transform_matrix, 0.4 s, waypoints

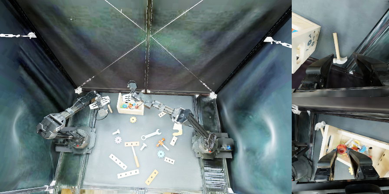R 301 143 120, 27 50 -82, 26 -86 -44, 24. L 253 323 99, 8 -5 -100, -44 90 -8, 52. Camera -213 -5 1246, 44 0 -90, 3 -100 2
right matrix: 0.928 0.259 0.267 0.301 0.096 -0.860 0.500 0.143 0.359 -0.439 -0.824 0.120; gripper: 0.024
left matrix: -0.895 -0.438 0.080 0.253 -0.443 0.895 -0.050 0.323 -0.049 -0.080 -0.996 0.099; gripper: 0.052

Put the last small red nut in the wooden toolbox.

right matrix: 0.927 0.262 0.270 0.304 0.097 -0.860 0.501 0.146 0.363 -0.438 -0.822 0.105; gripper: 0.000
left matrix: -0.895 -0.439 0.080 0.252 -0.443 0.895 -0.051 0.323 -0.049 -0.081 -0.996 0.099
